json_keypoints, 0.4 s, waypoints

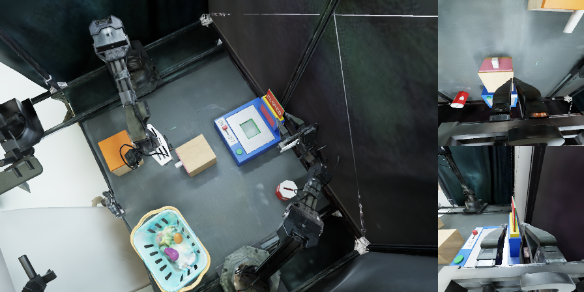R 380 -56 197, 2 100 -1, 100 -2 0, 29. L -26 64 144, 22 1 -98, -5 100 0, 0. Camera -33 -301 1193, 15 26 -95, 86 -50 0
{"right": {"points": [378.0, -176.2, 197.8, 355.1, -55.8, 196.9, 404.5, -56.6, 196.8]}, "left": {"points": [-52.3, 63.6, 261.1, -26.2, 74.5, 144.1, -25.2, 54.5, 144.1]}}

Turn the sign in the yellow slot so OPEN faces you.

{"right": {"points": [379.6, -164.1, 200.0, 356.4, -43.7, 199.8, 406.4, -44.5, 199.8]}, "left": {"points": [-64.5, 109.1, 291.5, -40.0, 140.0, 174.2, -37.8, 80.0, 174.3]}}
